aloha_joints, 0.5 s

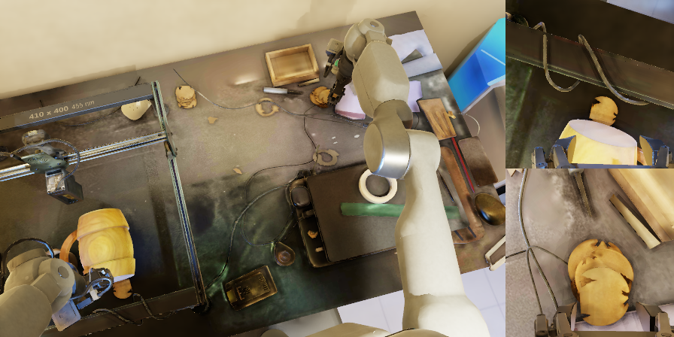R joints 20 70 -141 14 97 -22 -65, 672 -395 26, 5 6 -100, 75 -66 0, 61. L joints 83 62 -15 -125 14 -26 13, 308 355 198, 0 0 -100, -26 97 0, 68. Camera 173 29 1163, 29 -10 -95, -31 -95 0
[1.449, 1.082, -0.262, -2.174, 0.243, -0.455, 0.234, 0.76, 0.357, 1.227, -2.459, 0.237, 1.699, -0.377, -1.135, 0.69]

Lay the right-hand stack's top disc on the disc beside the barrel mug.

[1.449, 1.082, -0.262, -2.174, 0.243, -0.455, 0.234, 0.76, 0.367, 1.227, -2.457, 0.258, 1.701, -0.378, -1.123, 0.68]
